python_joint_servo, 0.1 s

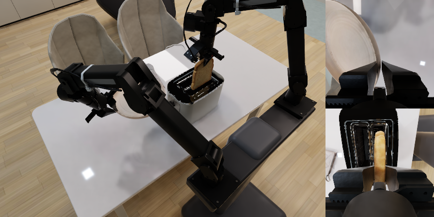R joints 32 113 99 -74 3 -55, 329 -59 312, -1 -2 -100, -100 7 1, 16. L joints 23 140 122 -85 31 32, 417 339 238, -3 -51 -86, 5 86 -51, 7. Camera -118 551 911, 48 -41 -77, -65 -76 -1
right.servo_j([0.556, 1.966, 1.721, -1.298, 0.056, -0.953])
right.gripper.move(0.016)
left.servo_j([0.393, 2.441, 2.123, -1.485, 0.541, 0.553])
left.gripper.move(0.007)

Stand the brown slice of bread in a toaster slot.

right.servo_j([0.554, 1.974, 1.662, -1.230, 0.061, -0.945])
right.gripper.move(0.000)
left.gripper.move(0.000)
